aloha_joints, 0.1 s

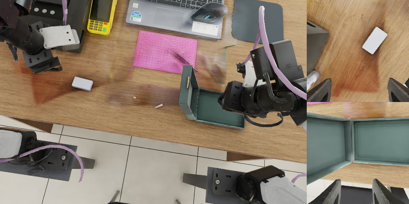R joints 24 67 53 -61 -6 28, 206 -197 165, 20 20 -96, -3 -98 -21, 35. L joints 0 79 60 -63 9 61, 255 284 152, 14 -16 -98, -87 -48 -5, 62. Camera 3 11 705, 30 -2 -95, 15 -99 7
[-0.001, 1.372, 1.049, -1.099, 0.156, 1.061, 0.69, 0.426, 1.169, 0.932, -1.062, -0.100, 0.494, 0.39]

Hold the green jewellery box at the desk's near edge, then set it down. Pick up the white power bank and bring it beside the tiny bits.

[-0.054, 1.419, 1.009, -1.053, 0.150, 1.181, 0.70, 0.350, 1.033, 0.743, -0.860, 0.005, 0.384, 0.38]
